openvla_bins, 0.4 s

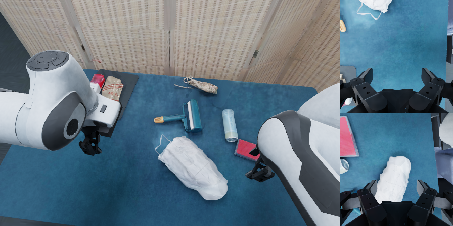R 248 153 588, -22 56 80, -39 70 -60, 70. L -210 80 622, 1 53 85, -21 83 -52, 85. Camera 853, 0 -52 -85

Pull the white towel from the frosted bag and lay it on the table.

126 143 139 114 126 183 210 152 127 146 128 141 142 255
